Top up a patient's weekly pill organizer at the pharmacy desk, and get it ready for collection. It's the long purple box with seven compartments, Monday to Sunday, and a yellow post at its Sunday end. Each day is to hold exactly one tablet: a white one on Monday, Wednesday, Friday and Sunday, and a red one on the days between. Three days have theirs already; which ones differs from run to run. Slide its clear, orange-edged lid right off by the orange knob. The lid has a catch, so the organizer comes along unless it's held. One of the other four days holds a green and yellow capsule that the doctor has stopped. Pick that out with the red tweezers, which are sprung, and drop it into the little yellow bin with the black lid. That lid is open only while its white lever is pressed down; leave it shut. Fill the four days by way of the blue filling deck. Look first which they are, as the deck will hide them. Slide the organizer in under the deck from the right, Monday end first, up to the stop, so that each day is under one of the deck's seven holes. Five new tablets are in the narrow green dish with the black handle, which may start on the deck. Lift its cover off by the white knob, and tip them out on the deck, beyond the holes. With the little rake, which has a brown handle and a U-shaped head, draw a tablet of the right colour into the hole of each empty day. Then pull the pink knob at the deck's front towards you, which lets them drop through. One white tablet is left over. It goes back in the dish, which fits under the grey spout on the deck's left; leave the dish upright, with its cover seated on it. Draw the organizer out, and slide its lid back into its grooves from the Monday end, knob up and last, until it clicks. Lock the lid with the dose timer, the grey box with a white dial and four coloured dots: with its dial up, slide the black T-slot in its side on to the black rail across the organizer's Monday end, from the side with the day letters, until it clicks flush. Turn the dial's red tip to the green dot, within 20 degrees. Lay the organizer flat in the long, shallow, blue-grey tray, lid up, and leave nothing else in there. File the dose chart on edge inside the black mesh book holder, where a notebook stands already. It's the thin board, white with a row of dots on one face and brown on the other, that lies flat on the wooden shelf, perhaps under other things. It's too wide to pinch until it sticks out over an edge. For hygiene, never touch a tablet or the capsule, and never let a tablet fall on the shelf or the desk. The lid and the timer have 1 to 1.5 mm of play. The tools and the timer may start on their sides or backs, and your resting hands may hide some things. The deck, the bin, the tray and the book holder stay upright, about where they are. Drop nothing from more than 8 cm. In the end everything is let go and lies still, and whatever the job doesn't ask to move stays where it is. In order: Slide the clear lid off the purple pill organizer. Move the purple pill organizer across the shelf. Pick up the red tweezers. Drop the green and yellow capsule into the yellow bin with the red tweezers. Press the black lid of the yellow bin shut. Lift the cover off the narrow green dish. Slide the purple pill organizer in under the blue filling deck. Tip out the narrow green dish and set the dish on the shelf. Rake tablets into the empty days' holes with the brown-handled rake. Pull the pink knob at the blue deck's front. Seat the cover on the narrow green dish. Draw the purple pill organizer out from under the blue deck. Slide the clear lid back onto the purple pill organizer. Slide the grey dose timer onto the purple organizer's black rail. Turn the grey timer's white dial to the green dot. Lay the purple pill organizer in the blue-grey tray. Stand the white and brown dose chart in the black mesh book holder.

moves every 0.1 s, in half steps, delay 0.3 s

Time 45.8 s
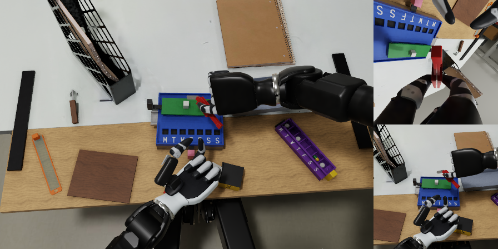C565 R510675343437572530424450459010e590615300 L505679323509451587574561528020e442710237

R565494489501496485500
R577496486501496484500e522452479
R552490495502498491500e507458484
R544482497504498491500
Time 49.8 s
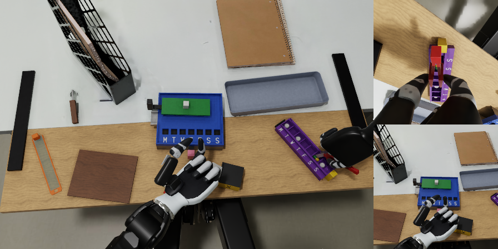C565 R590705324491598519420504441017e616612287 L505679323509451587574561528020e442710237

hold
R500512502
R501520504
R500526500
R500528498
R500528498
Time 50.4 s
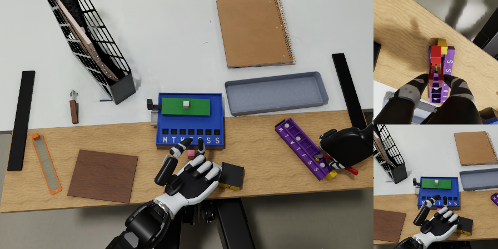C565 R590707324491598519420505440017e616613287 L505679323509451587574561528020e442710237

R502528500
R502518500500500498487
R502508498500500498487
Re507506496
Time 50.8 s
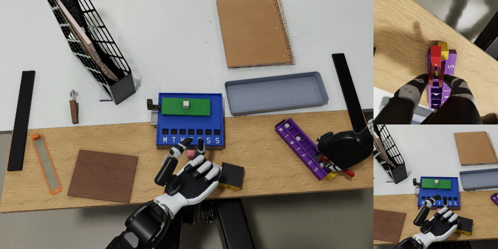C565 R590712324491598519420505440017e615616288 L505679323509451587574561528020e442710237

Re507506496
hold
R506502499
R504492499
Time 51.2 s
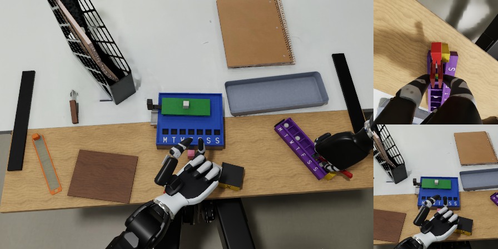C565 R590713325491598520421505440013e615618289 L505679323509451587574561528020e442710237

R505484495
R504476497
R500470502
R498456502
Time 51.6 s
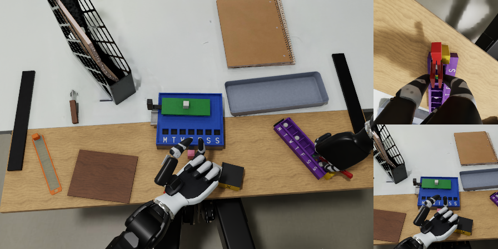C565 R590713324492598520420505440013e616618288 L505679323509451587574561528020e442710237

R496442503
R497456505
R497476507
R498492502
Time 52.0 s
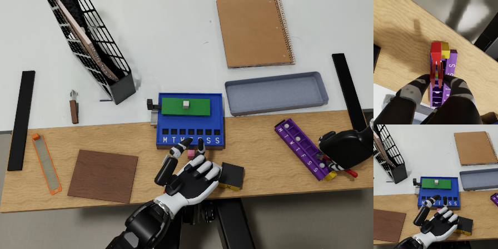C565 R591707323493598519420506440013e617614287 L505679323509451587574561528020e442710237

hold
hold
hold
hold
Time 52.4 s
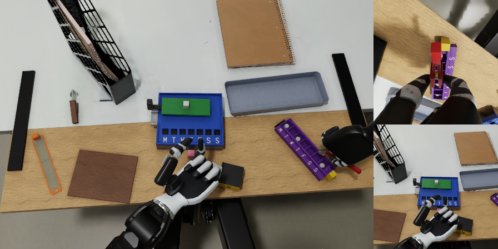C565 R591703324493598520420506440013e617611286 L505679323509451587574561528020e442710237

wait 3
Le500500500
L498496500504498501500e500500500
L496490501509498502500e500500502
L496486501511496506500e500500502
L494480501514494507500e501500504
L496474501518494509500e503500505
L496470501522494510500e503500505
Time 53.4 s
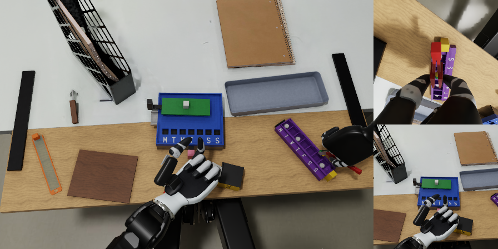C565 R591703324493598520420506440013e617611286 L504677323508447585573561531020e442710237

L498464498527494511500e504498507
L499460496529492512500e504498509
L501458494529492514500e504498509
L504456491532492516500e504498511
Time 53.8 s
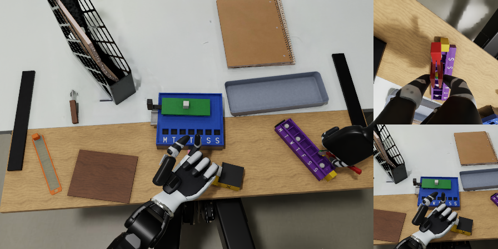C565 R591703324492598520420506440013e617611286 L503672323508436577567561543020e442710238

L507454486537492519500e504498511
L510452482539492519500e506498511
L514456479539492521500e506498511
L519458476541492522500e507498513
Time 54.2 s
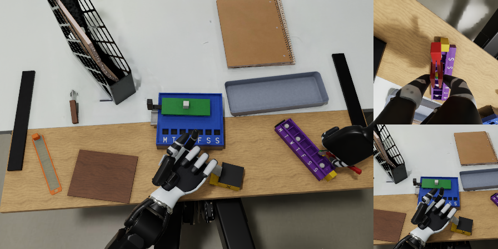C565 R591703324492598520420506440013e617611286 L503664321512421561556556561021e443709239

L525462472542494524500e507498513
L528466470542494526500e507498513
L532470467543494528500e507498513
L536478466543494530500e507498515
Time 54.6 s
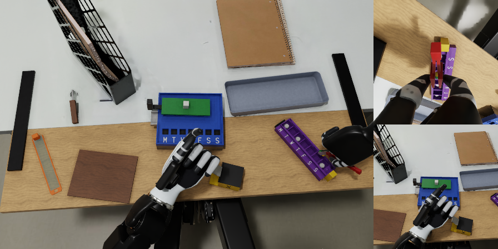C565 R591703324492598520420506440013e617611286 L505655315523410536543543580021e443709241

L538486468543492532500e509496514
L543494469542492534500e509496514
L545502470540494537500e509496514
L546510474540494537500e509496514
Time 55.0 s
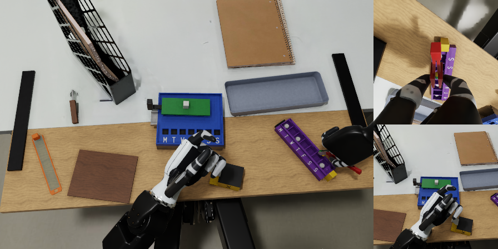C565 R591703324492598520420506440013e617611286 L512650308542410508531522592021e444708243

L543516479540492537500e509496514
L544524485539492539500e509496514
L541532490535492542500e507496515
L538538498533490542500e507496515
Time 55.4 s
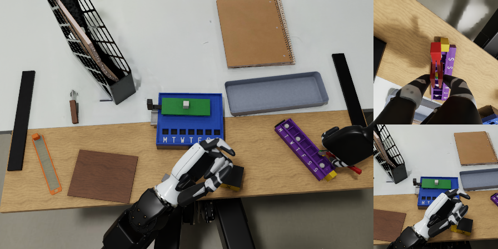C565 R591703324492598520420506440013e617611286 L521651301565426485522500597021e445708246

L533542503533488542500e509496514
L529544510531488541500e509496514
L524548518529488541500e509496514
L519550525527486541500e509496514
